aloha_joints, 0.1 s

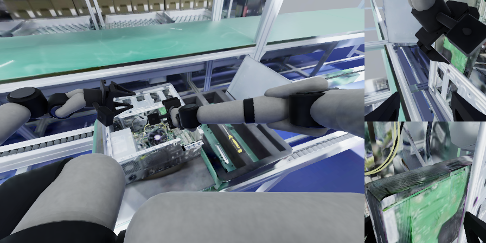R joints -58 9 -85 -87 -9 48 -11, 558 117 230, 68 30 -67, 61 27 74, 77. L joints 20 85 30 -116 -12 -57 -16, 467 238 377, 44 -81 -39, -18 34 -92, 48. Torso joints 705. Base. Camera 63 62 693, 69 0 -72, 0 -100 0
[0.342, 1.481, 0.531, -2.018, -0.207, -0.994, -0.286, 0.54, -1.014, 0.158, -1.480, -1.518, -0.149, 0.831, -0.196, 0.86, 0.705, 0.000, 0.000, 0.000]

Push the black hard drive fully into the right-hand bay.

[0.342, 1.481, 0.531, -2.018, -0.207, -0.994, -0.286, 0.55, -1.014, 0.168, -1.480, -1.531, -0.149, 0.831, -0.183, 0.86, 0.705, 0.000, 0.000, 0.000]
